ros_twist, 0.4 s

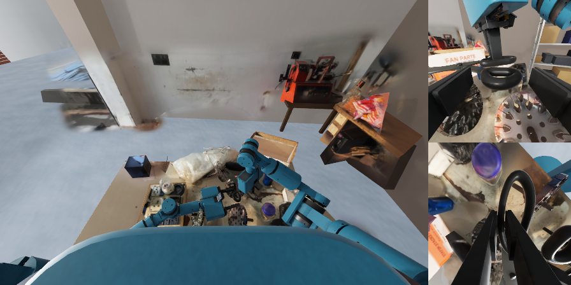R 399 -188 190, -12 -16 -98, -69 73 -3, 9. L 364 -96 186, 24 -97 -3, -97 -24 0, 71. Base. Camera 60 1 861, 72 0 -70, -1 -100 0

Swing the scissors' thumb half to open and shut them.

right_twist: {linear: {x: 0.000, y: 0.000, z: 0.000}, angular: {x: 0.00, y: 0.00, z: 0.00}}
right_gripper: {position: 0.000}
left_twist: {linear: {x: 0.003, y: -0.008, z: -0.002}, angular: {x: 0.00, y: 0.00, z: 0.00}}
left_gripper: {position: 0.072}
cmd_vel: {linear: {x: 0.000, y: 0.000}, angular: {z: 0.000}}
